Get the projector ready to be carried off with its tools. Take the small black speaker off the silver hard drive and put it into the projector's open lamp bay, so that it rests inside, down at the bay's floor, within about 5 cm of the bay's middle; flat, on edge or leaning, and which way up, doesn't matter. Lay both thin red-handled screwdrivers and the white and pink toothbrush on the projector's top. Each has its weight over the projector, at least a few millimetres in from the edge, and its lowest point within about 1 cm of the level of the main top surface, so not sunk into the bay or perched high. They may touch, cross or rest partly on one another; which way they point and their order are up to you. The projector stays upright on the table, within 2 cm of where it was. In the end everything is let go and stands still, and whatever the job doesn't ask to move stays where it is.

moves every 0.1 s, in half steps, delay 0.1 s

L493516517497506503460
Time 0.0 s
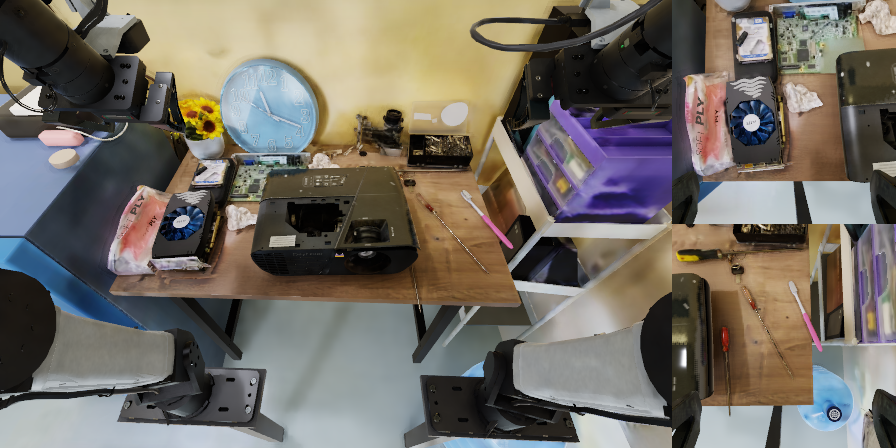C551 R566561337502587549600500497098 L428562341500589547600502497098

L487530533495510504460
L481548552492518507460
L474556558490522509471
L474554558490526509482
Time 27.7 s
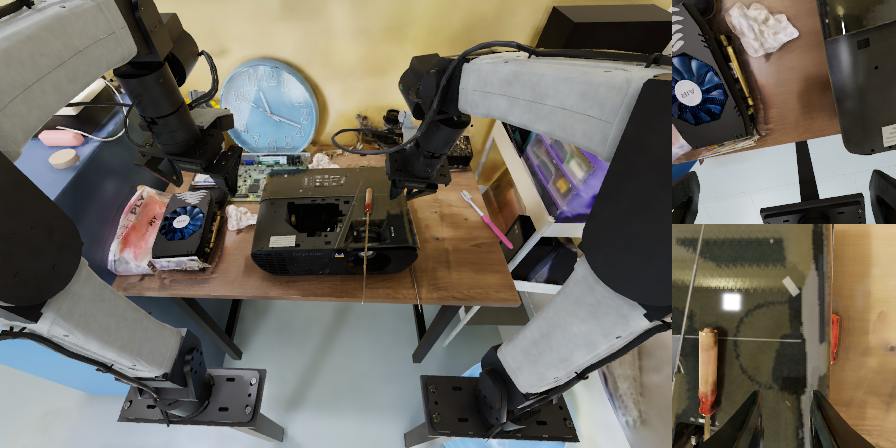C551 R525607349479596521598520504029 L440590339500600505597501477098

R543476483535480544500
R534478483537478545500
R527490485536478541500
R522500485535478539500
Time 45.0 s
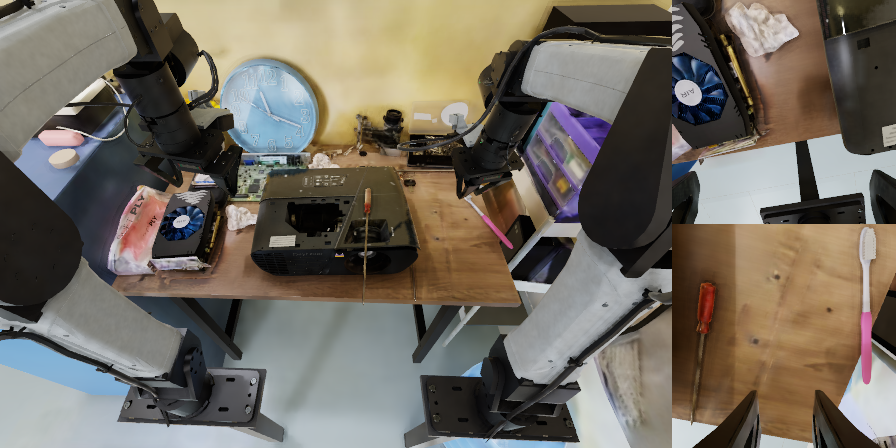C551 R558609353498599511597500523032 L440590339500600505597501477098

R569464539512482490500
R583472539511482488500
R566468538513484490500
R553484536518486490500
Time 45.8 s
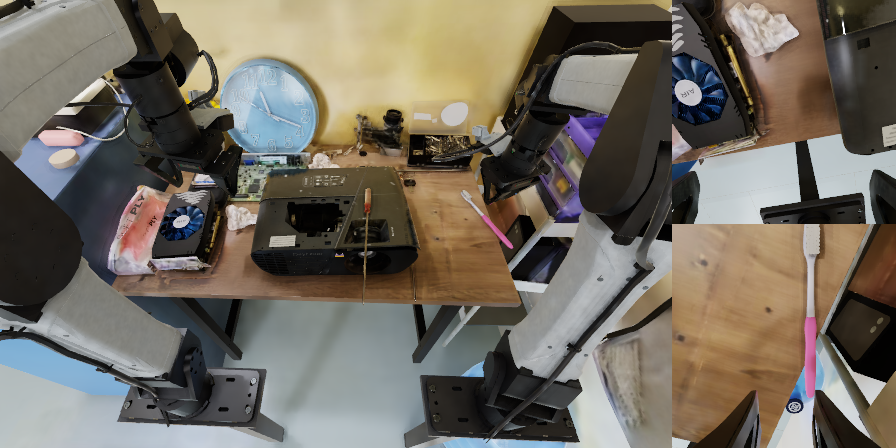C551 R574618355499600507594498533032 L440590339500600505597501477098

R520504523515498493500
R514498525515500493500
R514494525515500493500
R514490525515500493500
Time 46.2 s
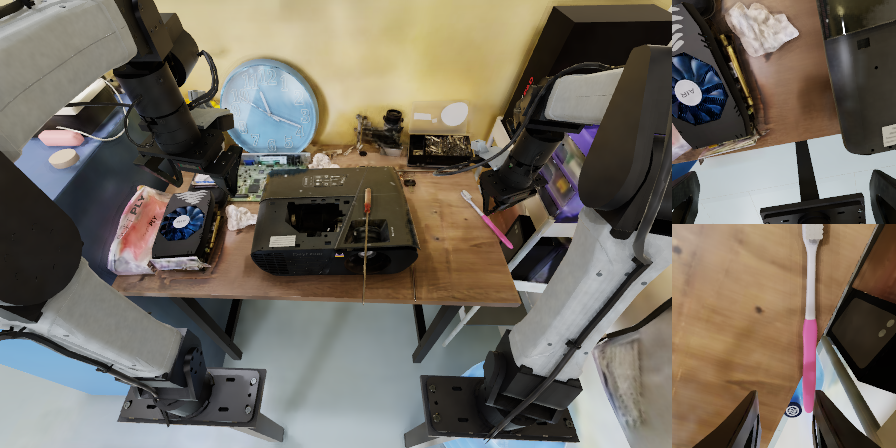C551 R576625354499600506594498534032 L440590339500600505597501477098

R514486525515500493500
R515484527515500493500
R515486527515502493500
R515486527515502493500
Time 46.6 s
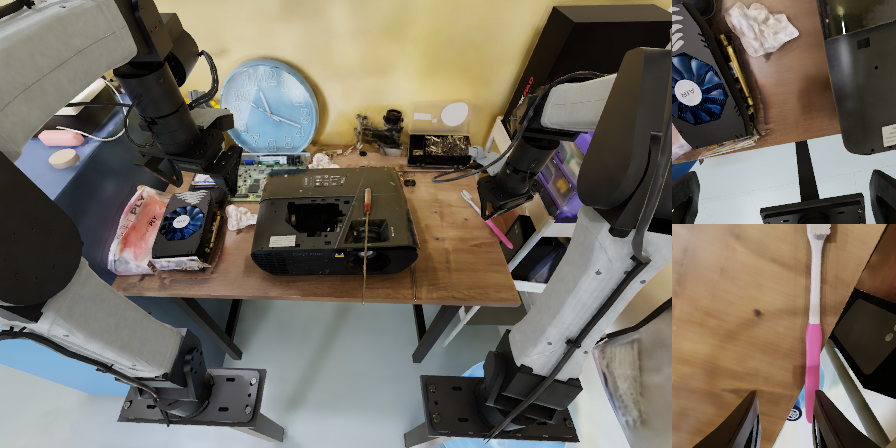C551 R576628354499600507594498534032 L440590339500600505597501477098

R515480527513502494500
R515474529513502494500
R516470531515502493500
R516466531517502493500
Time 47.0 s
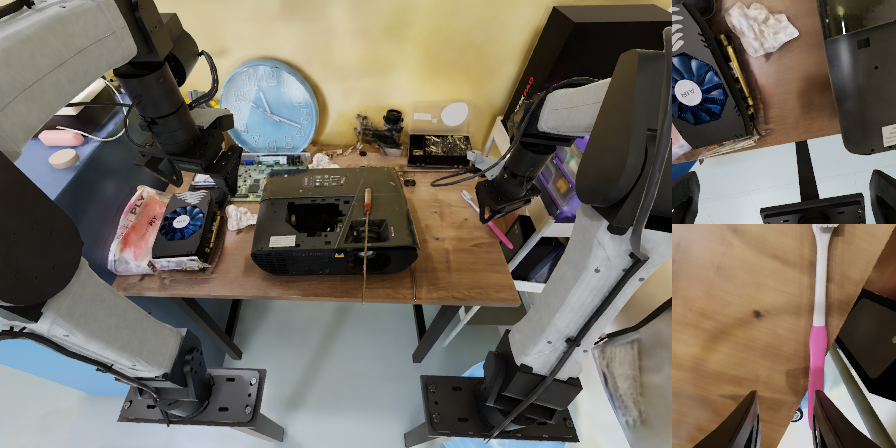C551 R576630354499600505594499534032 L440590339500600505597501477098

R516464531517502493500
R516464531517502493500
R513466529515502495500
R512466526513502496500
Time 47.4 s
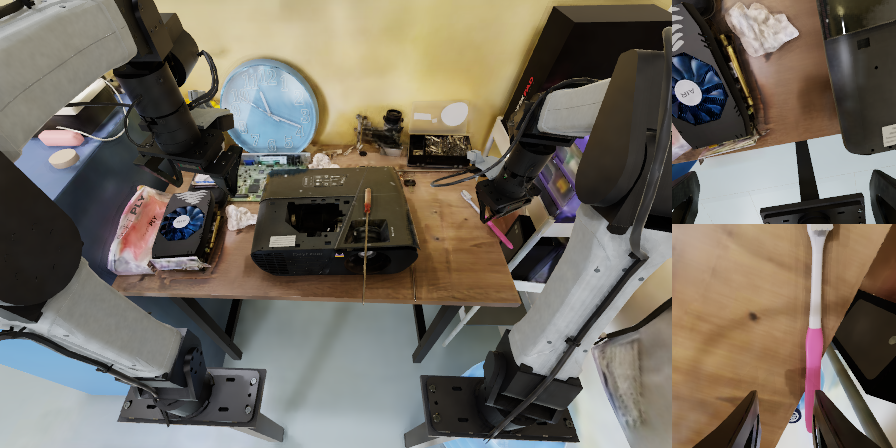C551 R576630354500600506594498534032 L440590339500600505597501477098

R510466524513500496500
R506472519511500496500
R502480512508500498500
R500490506
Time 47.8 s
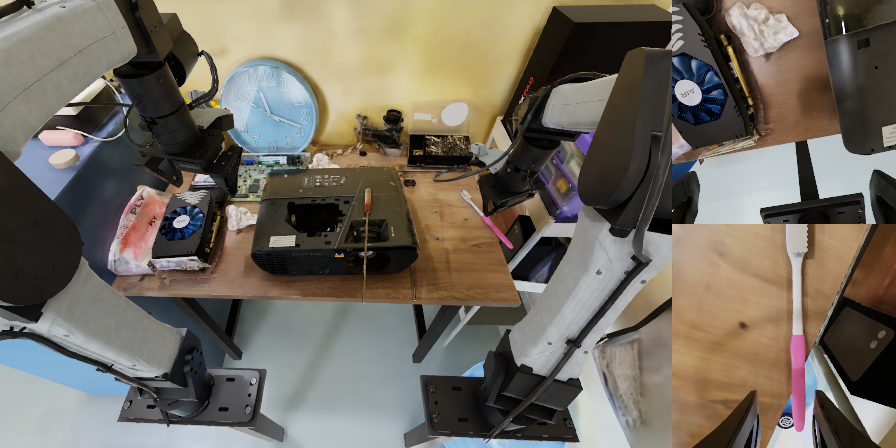C551 R577627357502599511594494534032 L440590339500600505597501477098

hold
hold
hold
R504522505
R510542512500498500500
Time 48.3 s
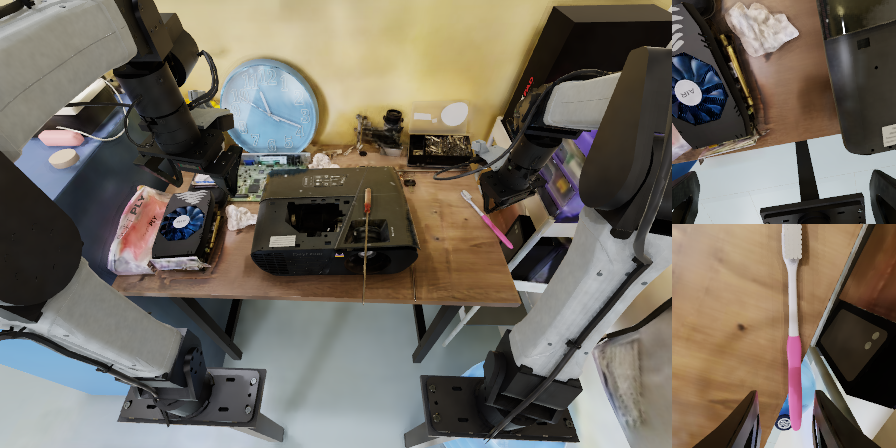C551 R578626358502599513594493534032 L440590339500600505597501477098

R509564508
R505588496489496504500
R498592482483496505500
R494584473481496506500
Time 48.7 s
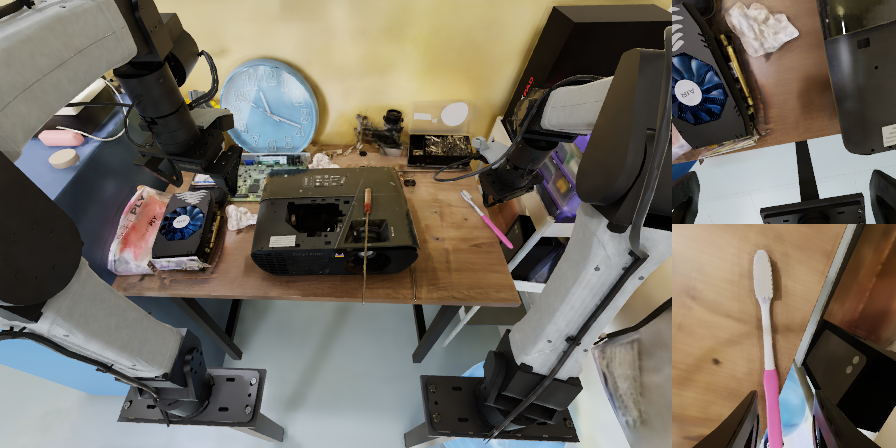C551 R580629364504598520594489533032 L440590339500600505597501477098

R492568469483498505500
R493560471485498505500
R492556467485498505500
R491554465483498505500
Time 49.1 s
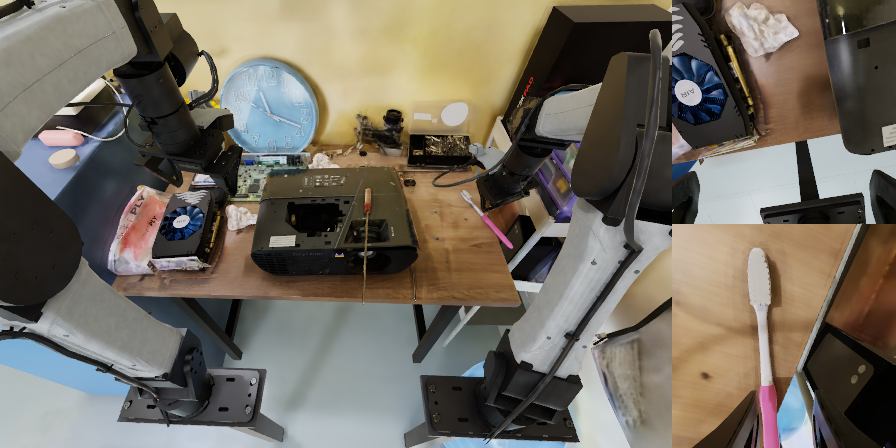C551 R580633365504598520593489534032 L440590339500600505597501477098

R491552465483498505500
R492550467483498505500
R492550467483498505500
R492550467483498505500
R493542471487500504468
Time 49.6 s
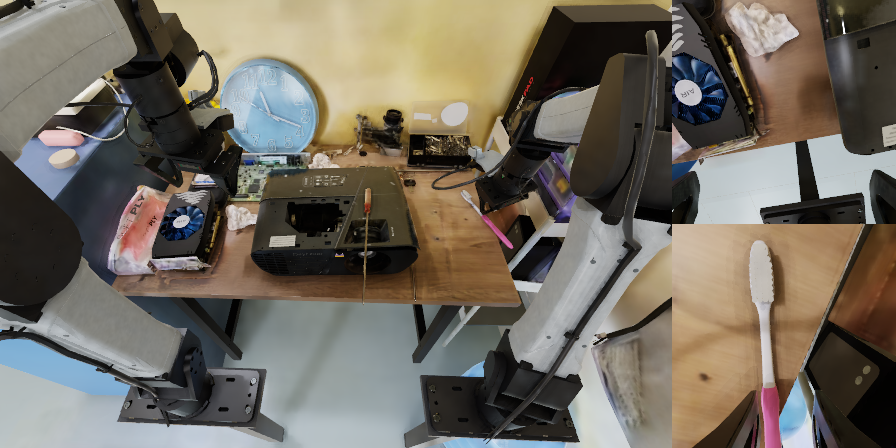C551 R580635363504598517593490534032 L440590339500600505597501477098

R497522482492500502468
R498506494498500501489
R498506494498500501490
R498506494498500501490
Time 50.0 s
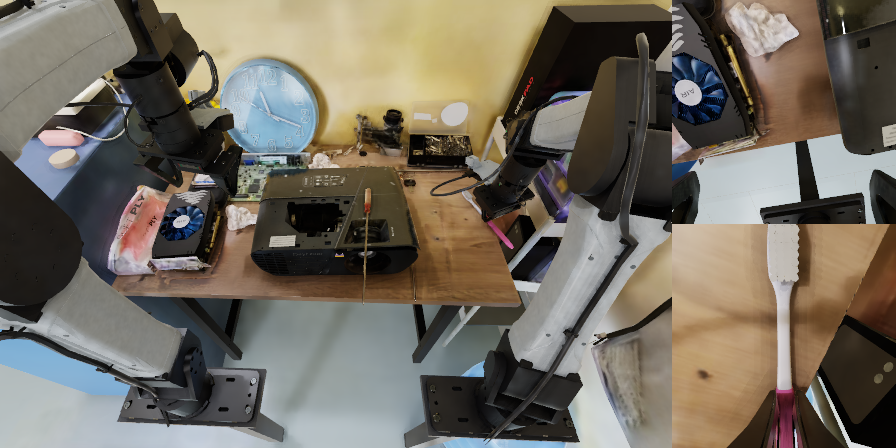C551 R580638361503599514593493535011 L440590339500600505597501477098

R498482494
R498458494
R496414493498506501490
R493372498502512499490
R495334518513518494490
R499358538524516490490
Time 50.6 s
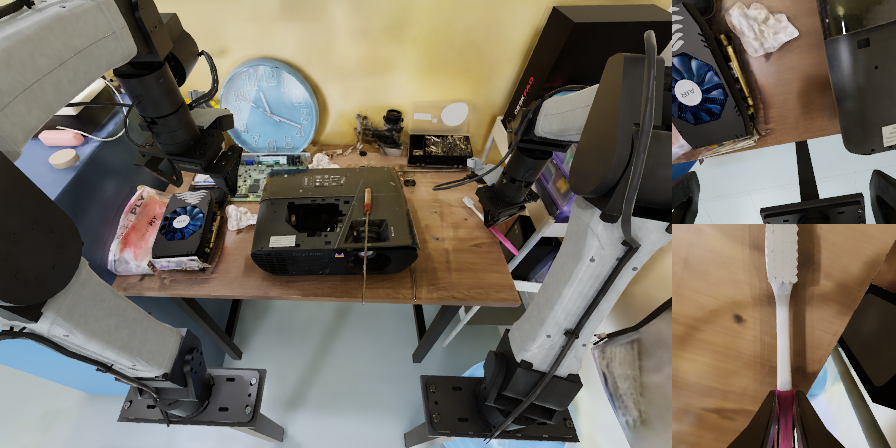C551 R578632354499600500594501533011 L440590339500600505597501477098

R498356534524518490490
R468364510513520494490
R444352503512524492490
R426374506520522490490
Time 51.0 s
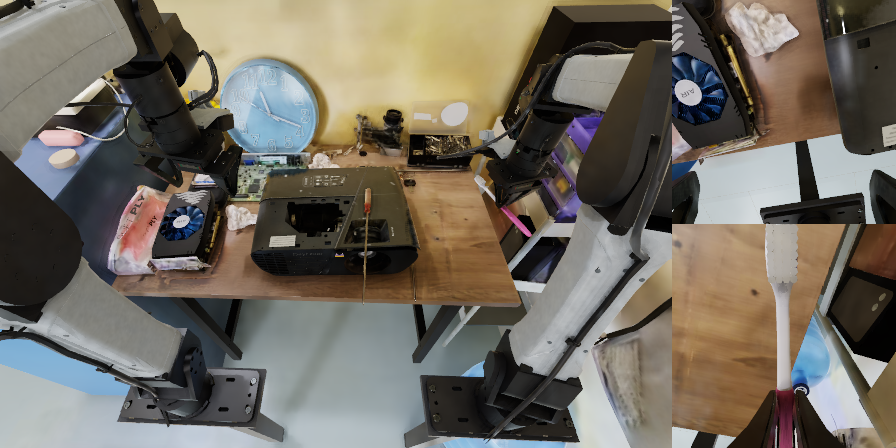C551 R576616353501600499597499525011 L440590339500600505597501477098

R420404506522520491490
R417432496517518495490
R444450494513516496490
R442460489511516496490
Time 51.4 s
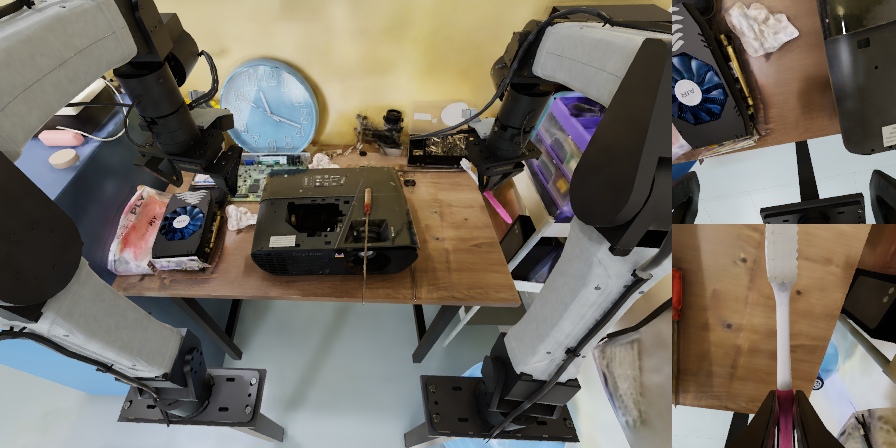C551 R563606352504600503598496520011 L440590339500600505597501477098

R435466480510516497490
R416468474508514498490
R438468482508512500490
R440468481510514499490
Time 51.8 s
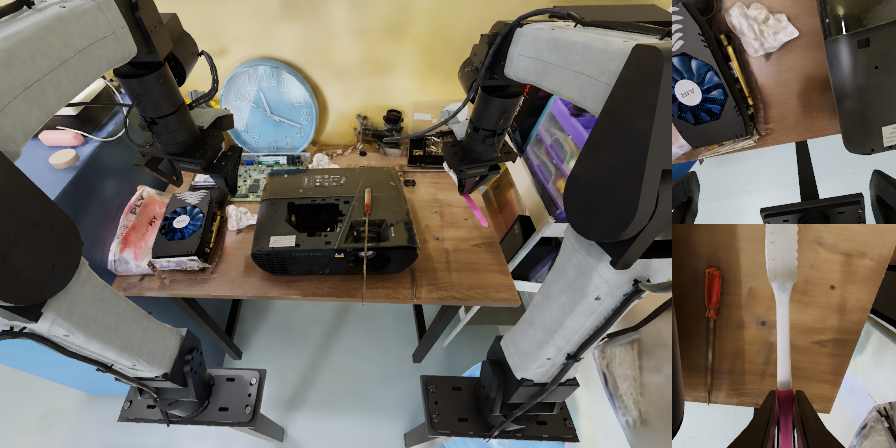C551 R552605349505600502599495516011 L440590339500600505597501477098

R433470479510514497490
R414468474510512497490
R440468481510512499490
R443468480510514499490
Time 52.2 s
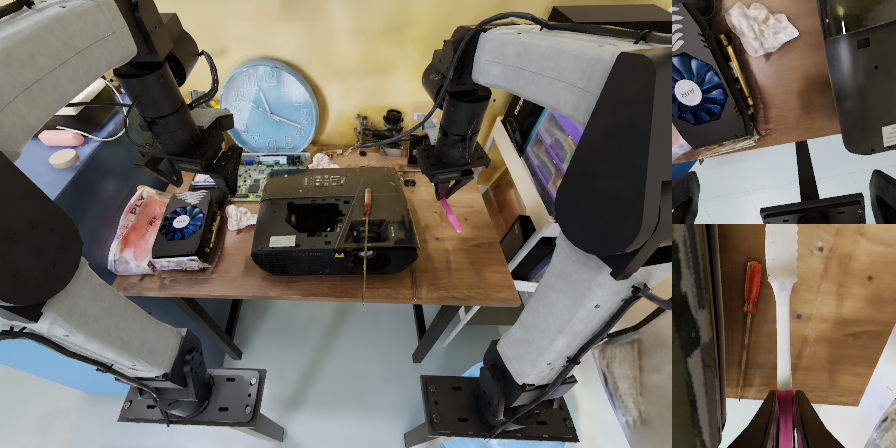C551 R541605346506600501599494514011 L440590339500600505597501477098

R437470478508516500490
R416470474508514500490
R438468484511512501490
R444476488511514501490
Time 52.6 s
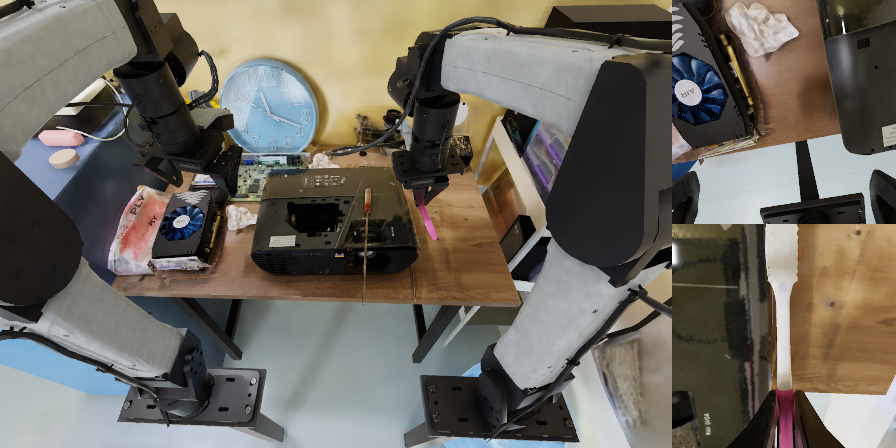C551 R530605342508600500599492511011 L440590339500600505597501477098

R445480490511514501490
R440484487509512501490
R451486492509512501490
R475496499509510501490
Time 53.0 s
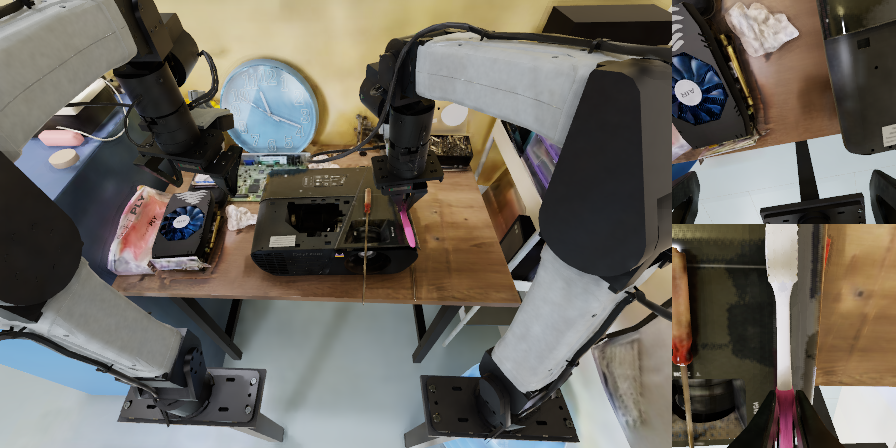C551 R522605339508600501599492507011 L440590339500600505597501477098

R489506504507508502490
R495514504506506500490
R497510503
R497504503
